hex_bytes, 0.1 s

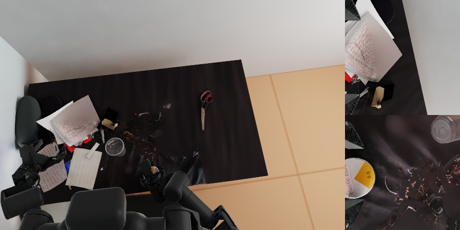R -105 1360 115, -20 91 38, 88 0 47, 81. L -541 1177 239, 20 58 79, 97 0 -25, 108. Camera 1386, 0 95 30, 100 0 0

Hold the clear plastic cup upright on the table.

8378027A28028088033D8800800800800800800000
